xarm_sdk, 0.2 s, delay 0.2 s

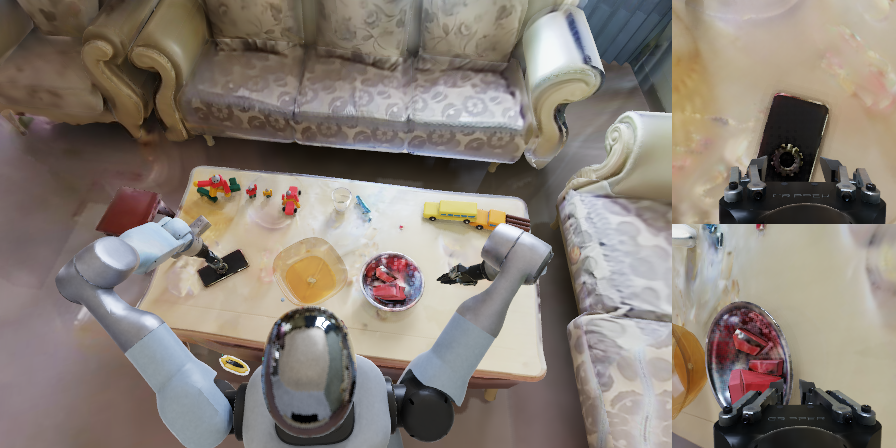R 418 -405 121, 17 58 -79, -22 -76 -61, 17. L 533 351 78, 19 -18 -96, -70 -71 0, 59. Camera -102 -27 1331, 53 -3 -85, -3 -100 1
right.set_servo_cartesian([417.6, -404.8, 121.4, -142.6, -0.2, -16.2])
right.set_gripper_position(141)
left.set_servo_cartesian([533.5, 350.6, 78.3, -179.9, -15.2, -44.7])
left.set_gripper_position(482)

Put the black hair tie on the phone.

right.set_gripper_position(151)
left.set_servo_cartesian([517.1, 346.7, 107.1, -180.2, -15.4, -44.5])
left.set_gripper_position(489)
